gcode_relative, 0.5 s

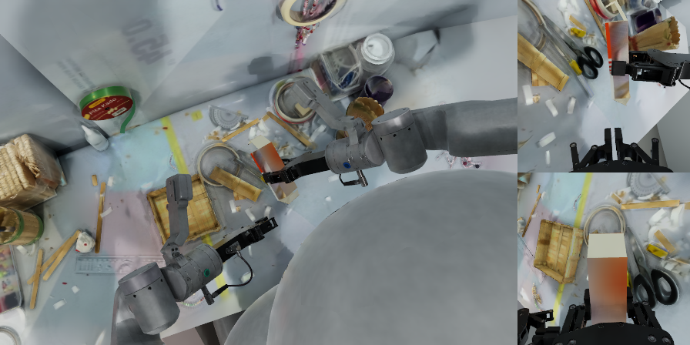R 294 -29 93, 23 65 -73, 33 -75 -57, 38. L 208 32 104, 25 -75 -61, -12 -65 75, 4. Camera 118 71 905, 22 -8 -97, -33 -94 0

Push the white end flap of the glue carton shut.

T1 G91 G1 X3.8 Y0.9 Z1.1 A0.8 B2.0 C-2.8 S0.0
T2 G91 G1 X6.3 Y-28.9 Z-18.8 A-0.1 B0.5 C0.5 S0.0
